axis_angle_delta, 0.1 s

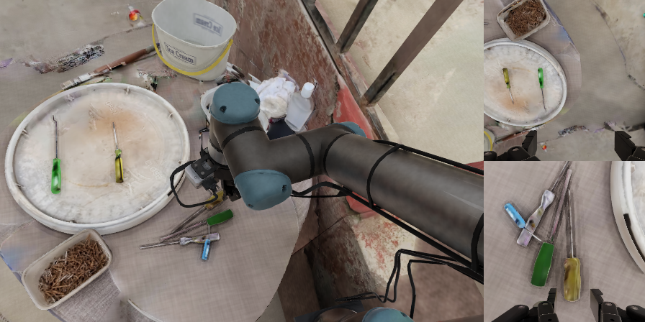R 383 -122 62, 0 0 -100, 90 43 0, 42. L 375 357 411, 47 0 -88, 0 100 0, 87. Camera 78 -2 759, 45 -23 -86, -25 -96 13

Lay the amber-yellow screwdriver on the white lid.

right position: -0.1 0.0 -0.6; rotation: -0.91 0.40 -0.10 0.4; gripper: 3.6
